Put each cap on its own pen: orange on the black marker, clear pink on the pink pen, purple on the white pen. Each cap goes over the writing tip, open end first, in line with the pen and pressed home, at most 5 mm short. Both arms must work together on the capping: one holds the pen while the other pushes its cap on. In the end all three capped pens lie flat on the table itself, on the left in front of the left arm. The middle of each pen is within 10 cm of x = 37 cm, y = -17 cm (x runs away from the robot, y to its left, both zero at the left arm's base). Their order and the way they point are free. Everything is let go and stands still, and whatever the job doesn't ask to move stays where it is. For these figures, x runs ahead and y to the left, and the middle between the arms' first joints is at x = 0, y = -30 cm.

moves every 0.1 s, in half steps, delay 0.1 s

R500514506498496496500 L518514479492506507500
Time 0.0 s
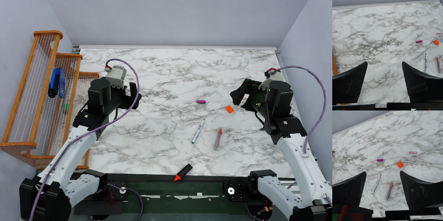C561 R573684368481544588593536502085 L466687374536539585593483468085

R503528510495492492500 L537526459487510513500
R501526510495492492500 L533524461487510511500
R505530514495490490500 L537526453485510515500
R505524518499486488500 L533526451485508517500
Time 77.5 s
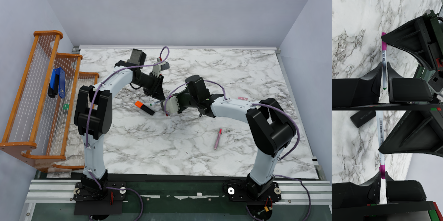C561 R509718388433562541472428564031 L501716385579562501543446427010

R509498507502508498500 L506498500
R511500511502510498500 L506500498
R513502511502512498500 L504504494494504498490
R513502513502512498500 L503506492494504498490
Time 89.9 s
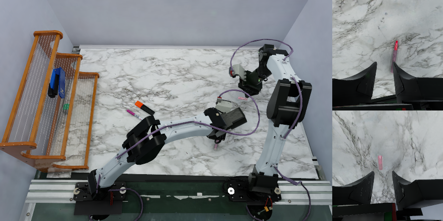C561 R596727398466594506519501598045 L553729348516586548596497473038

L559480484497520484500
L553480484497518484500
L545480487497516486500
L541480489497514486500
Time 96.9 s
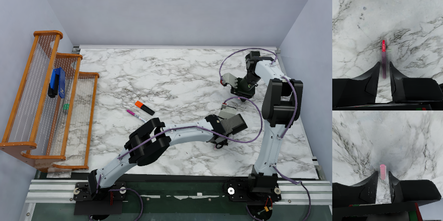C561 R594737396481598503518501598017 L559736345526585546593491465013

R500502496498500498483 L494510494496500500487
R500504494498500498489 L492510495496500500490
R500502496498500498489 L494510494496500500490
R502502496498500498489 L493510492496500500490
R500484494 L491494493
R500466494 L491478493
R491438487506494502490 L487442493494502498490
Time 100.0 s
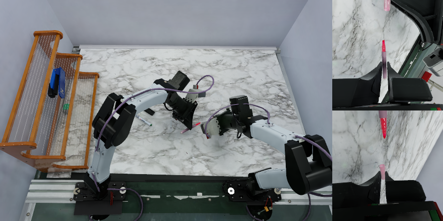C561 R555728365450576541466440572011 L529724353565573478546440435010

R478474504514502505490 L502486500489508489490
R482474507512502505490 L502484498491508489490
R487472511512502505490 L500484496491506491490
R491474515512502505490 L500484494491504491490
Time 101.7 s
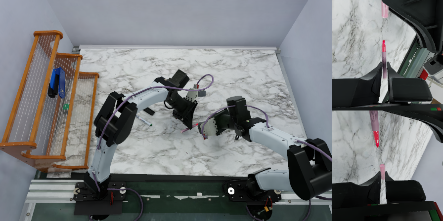C561 R552725366449573545468435568011 L529723353566570474542436436010

L502492498
L502494498
L502496498
hold
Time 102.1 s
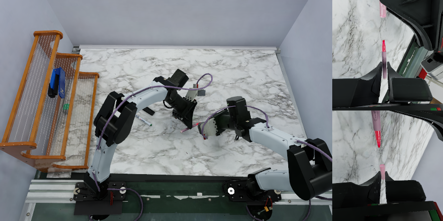C561 R552725366449573545468435568011 L529723353567569473541435436011

hold
R498502496
R496504494
R487504489
R479502488
R477498488
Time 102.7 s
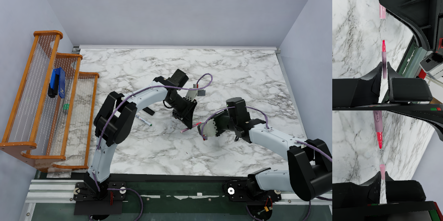C561 R550726364449573545467435568011 L529722353567569473541435436011

R485498493
R488498495
R488500495
R483500491
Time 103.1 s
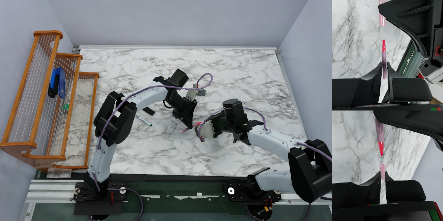C561 R548725363449573545467435568011 L529722353567569473541435436011

R485498493
R490498495
R492498497
R494498498
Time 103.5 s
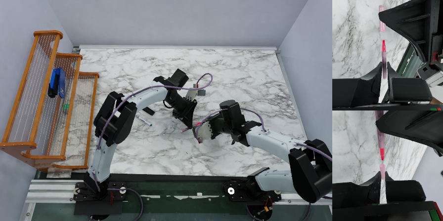C561 R546725362449573545467435568011 L529722353567569473541435436011

hold
hold
hold
R498496500
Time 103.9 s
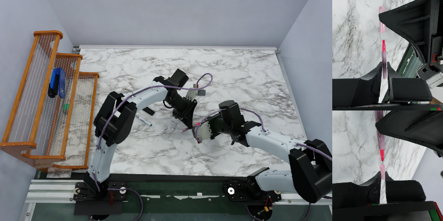C561 R546725362449573546468435569011 L529722353567569473541435436011

R500494500
R496494498
R494496496
R489498493
R487500493
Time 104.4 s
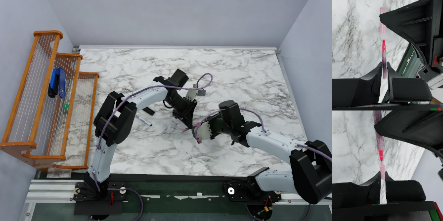C561 R545724362449572546468434568011 L529722353567569473541435436011

R479500488
R473500484
R477500488
R481500489
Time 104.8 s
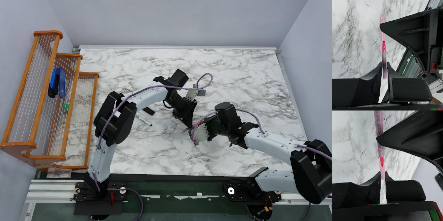C561 R541724359448572545467434568011 L529722353567569472541435436011

R487500491
R485500491
R483500489
R479500490
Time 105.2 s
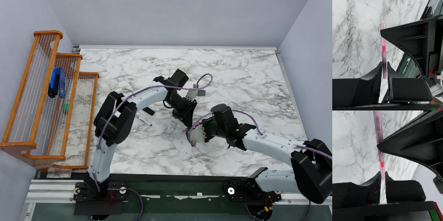C561 R539724358449572546469434568011 L529722352567569472540435436011

R481500491
R483500491
R487502493
R490502495 L502500504
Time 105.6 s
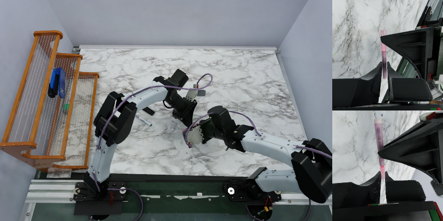C561 R538724357450572547469434568011 L529722352567568472540434436010

R490502497 L502502504
R490502497 L502502504
R490502497 L502502504
R490502495 L502502504
R490502495 L500502504
R490502497 L500502504
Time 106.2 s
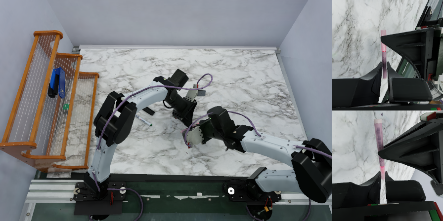C561 R538724357450572548469434568011 L529722352567568472540434436010

R490502497496494500490 L500502504
R490502497496494500490 L502502504
R490502497496494500490 L502502504
R490502495496494500490 L500502504
R490502495496494500490 L500502504
R490502497496494500490 L500502504
R490502497 L502502504
R490502497496494500490 L502502504
R490502497 L500502504
R490502497496494500490 L500502504
R490502497 L500502504
R490500495
R492500495
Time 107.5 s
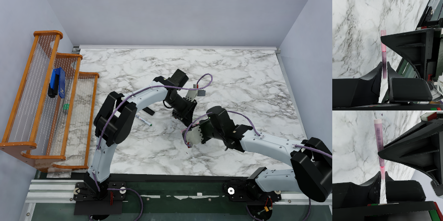C561 R537724357451573547469434569011 L529722352567569472541435436010

R492500495
R492500495
R492500495
R492500495
R471496482495488508490 L521496516505492492490
R450496470491482517490 L538492531509486485490
R431492457490474523490 L556488546514480479490
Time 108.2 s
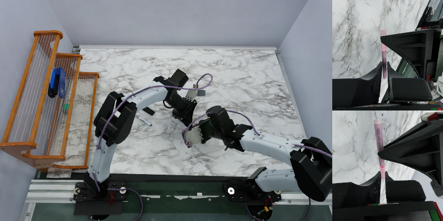C561 R537724357451574547468435569011 L529723352567569472542434438010

R412486444486468531490 L569482565522476472490
R414480448488468531490 L565478569528482472490
R416476454490470533490 L562474574534486471490
R434474469494478529490 L547474567536496475490
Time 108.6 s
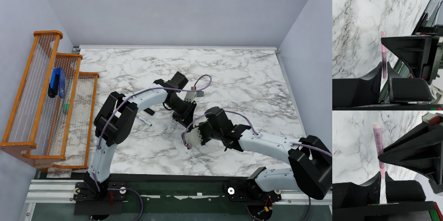C561 R537726356452576544466438570011 L530724350568567471548429448010

R448476480498482524490 L534478558537504479490
R459478487499486520490 L526480550535508481490
R459476487499486520490 L527482546535508483490
R467478492501488518490 L521482541533510486490
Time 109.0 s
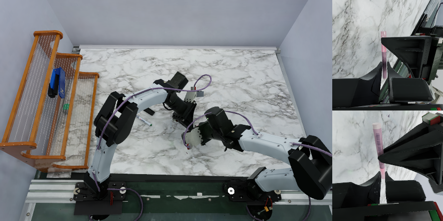C561 R537726356452576544466438570011 L530724350568567471548429448010

R476478496501490516490 L515484537531512488490
R480480499503492514490 L510484533529514488490
R486480501503494512490 L508486529527514490490
R490482503503494510490 L504488524523514492490
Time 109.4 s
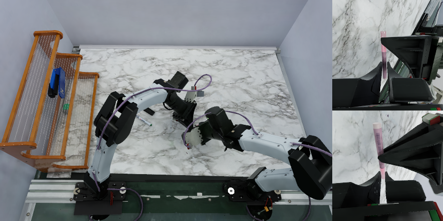C561 R537726356452575545466437570011 L530724351568568472547430446010

R496484504503496508490 L501488518521516492490
R500484506504498506490 L497490514518516495490
R502486506504500506490 L495492510516516495490
R502488504 L497492508514514495490
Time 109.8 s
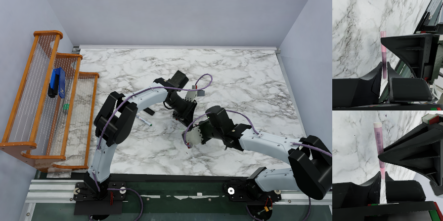C561 R537725357451575545467436570011 L530723352567569472545432442010

R502490504 L496492506512512495490
R502490504 L496492506510510495490
R502488504 L496492506510510495490
R502488504 L496492506510510495490
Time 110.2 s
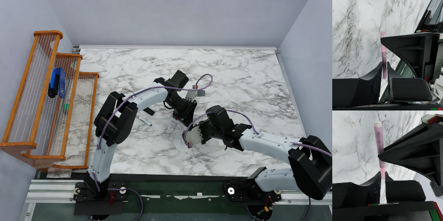C561 R537725357450575544467436570011 L529723352567569472544433440010

R502490504 L496492506510508495490
R502490504 L496492506508508495490
R504488504 L496492506508508495490
R504488504 L496492506508508495490
R502490504 L496492506508508495490
R504488504 L496492506508508495490
R504488504 L498492504508508497490
R504490502 L498492504506506498490
R504492502 L500494502504504498490
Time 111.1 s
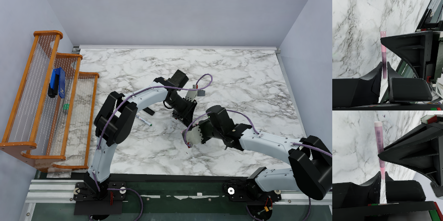C561 R537725357450574545467435569011 L529723352567569473543434438010

R506494500 L500496500
R506494500 L500496500
R506494500 L500496500
R506494500 L500496500
R506494500 L500496500
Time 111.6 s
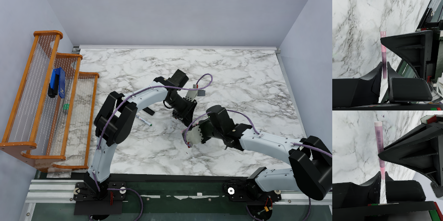C561 R537725357449574545468435569011 L529723353567569473542435437010

R506496500 L500496500
R504496500
hold
hold
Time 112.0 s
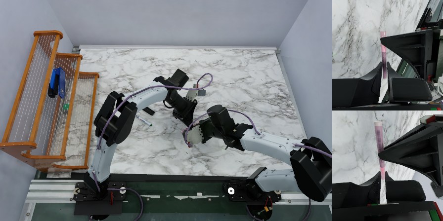C561 R537724357449573545468435569011 L529722353567569472541434437010

hold
R502500500500500500523
R502500500500500500523
R502500500500500500521
R510502505504506496500 L500500496
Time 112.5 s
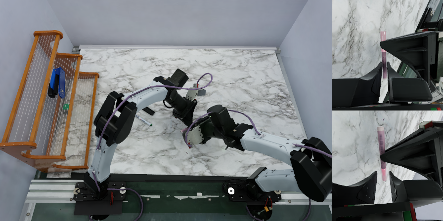C561 R536724356446573542467435569033 L529722354568568473540435435010

R515500509504508496500 L499500492
R517502511506510494500 L500500494
R517502511506510494500 L499500492
R538486505506510494500 L499500492
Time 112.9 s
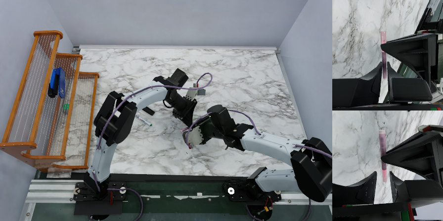C561 R535724356445573542466435568033 L529722354568568473540435435010

R560470500504512494500 L499500492
R582460500500522500500 L492500501498488506490
R594462501496534502500 L485500509499478510490
R588482501488540505500 L473500520499464516490
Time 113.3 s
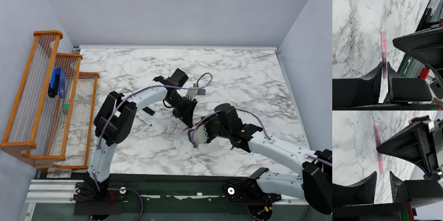C561 R542715356444568547472431567033 L529723354568569474541435435010

R576496498482544507500 L462498527500454522490
R566504503481548509500 L458494535502446526490
R561502508481550513500 L459494539502442526490
R557498512483552515500 L459500537502440528490
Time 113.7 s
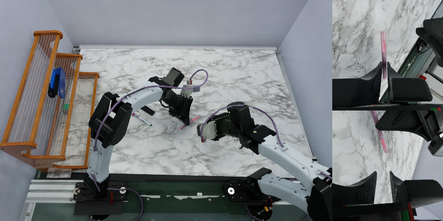C561 R550713355447569550487435575033 L525722359566575488558440444011

R557494516485554515500 L457504537500440528490
R553492516485556515500 L455506537500438528490
R554488520487556517500 L453506540502438528490
R554484524487558517500 L451506540502436528490
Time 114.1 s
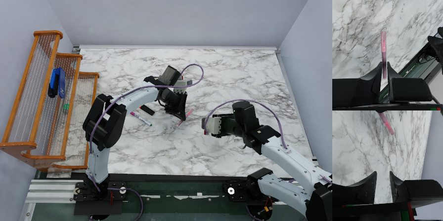C561 R555714355450569553507442581033 L520722364558582504576449459011

R556478528491560517500 L449504540504436528490
R556474530491560515500 L449504540504436526490
R556472530493560515500 L447504540504436528490
R558472530493560515500 L445504538504434528490
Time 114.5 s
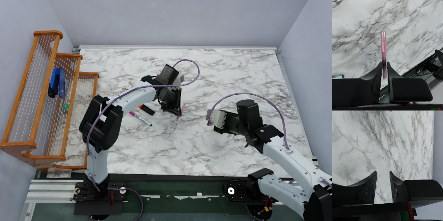C561 R559713356455569557528450582033 L515722370546587519588458478011

R558474530493560515500 L443504538504434528490
R560474528493560515500 L441500538504434528490
R560474528493562515500 L441494538504434528490
R560474528493562515500 L443490542506434528490
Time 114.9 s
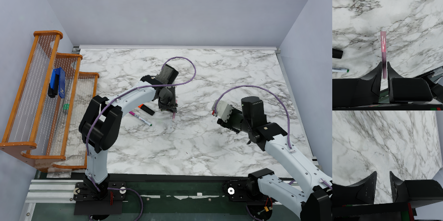C561 R564711357461568562548458577033 L509723374530591529595468501011

R560476528491562515500 L443490544506434528490
R560476528491560515500 L441498540504434530490
R560478528491560515500 L437510537502434530490
R560482524489560515500 L432522535501432534490
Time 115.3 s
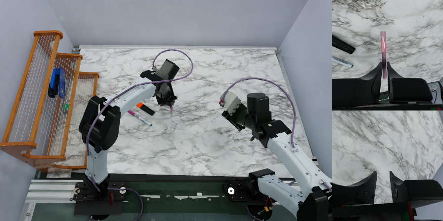C561 R569708359467568565567468567033 L505718381515591540594474523011

R560484524489560513500 L428528531499432534490
R560484524489560513500 L428526531499432536490
R560484524489560513500 L428522531501434536490
R562484522489560513500 L426522530501434536490
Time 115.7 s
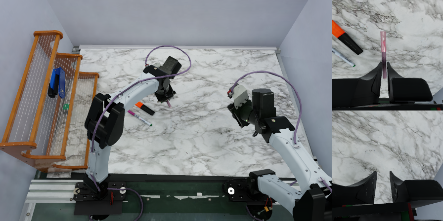C561 R574707361474570566581479554033 L500719387495591541587483547011

R562484522489560513500 L424526528501434538490
R562484522489560513500 L420532524501434538490
R562484522489560513500 L418536524501434540490
R560486520491556511500 L421548516501444536490
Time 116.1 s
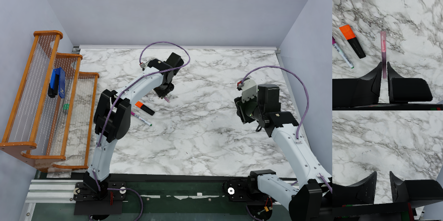C561 R579705362480572566592490538033 L494720393477590538573490568011

R555488518492552507500 L427552511501454534490
R549490516492544505500 L434554503500464530490
R545490515494540502500 L444546502500470528490
R545490517494538500500 L454538503502478524490
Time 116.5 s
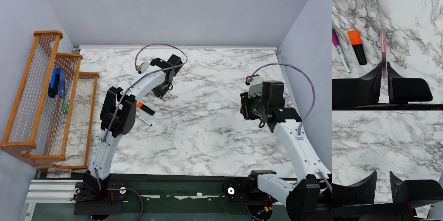C561 R582704363485574565597499524033 L489727395465588532561496579011

R543490515496534498500 L460532503502484522490
R543490517496534498500 L462530499501488520490
R545490517498532496500 L464530499501490518490
R545490517498532496500 L464536499501492518490
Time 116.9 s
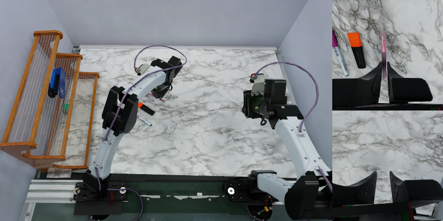C561 R584704363487575564599503517033 L488729396463587531559496581011

R543490517498532496500 L464542495499492520490
R541492515498528494500 L463542493499492520490
R539492515499526492500 L465534493499492520490
R537494513499522490500 L465532493499492520490
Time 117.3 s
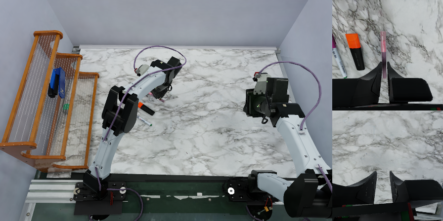C561 R585703363488576564599506512033 L488730396463587532558495581011

R535494515499522490500 L463530491499492520490
R535494515501520490500 L463530491497492520490
R535492515501520490500 L463530489497492520490
R535492515501520490500 L463528489497492520490
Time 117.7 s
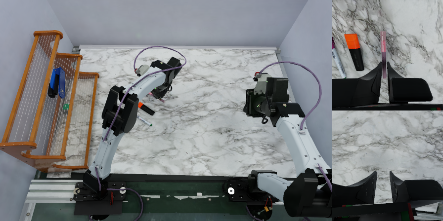C561 R585703363488577563599506511033 L488731396463587532558495581011

R535492515501520490500 L465528489497492520490
R535492515501518490500 L463528491497492520490
R535492515501518490500 L463528489497492520490
R535492515501518490500 L465528489497492520490
R535492515501518488500 L463528491497492520490
R535492515501518488500 L463526491497492520490
R535492515501518488500 L465528489497492520490
R533492516501518490500 L465526489497494520490
R533492518501518490500 L465526491497492520490
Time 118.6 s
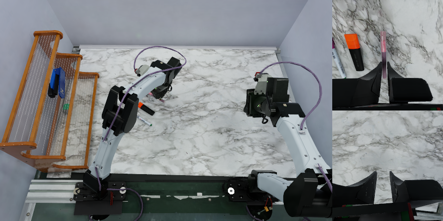C561 R585703363489577563599506510033 L488731396463587532558495581011

R531492516501516490500 L465526489497492520490
R529494512501516490500 L465526489497494520490
R529494510501516490500 L465526491497494520490
R529496510501514490500 L465526491497494520490
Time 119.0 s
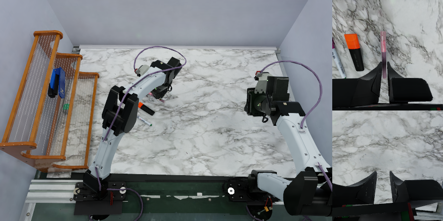C561 R586703364490577563599506509033 L488731396463587532558495581011

R527496510501514490500 L465526491497492520490
R527496510501514492500 L465526491497494520490
R527494510501514492500 L465526491497494520490
R527494510501514492500 L465524491497494520490
R527496510501514492500 L465524491499494520490
R527494510501514492500 L465524491499494520490
R527494510501514492500 L463528491497494520490
R525496510501514492500 L463532491497494520490
